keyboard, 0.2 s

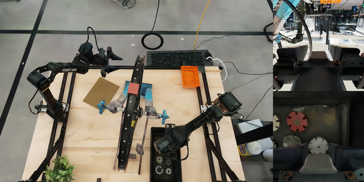R 185 993 136, 0 100 0, 6 0 100, 38. L -91 796 540, 99 0 -15, 15 0 99, 55. Camera 1033, 1 91 42, 100 -1 0

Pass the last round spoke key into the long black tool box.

R> r1 w1 z13
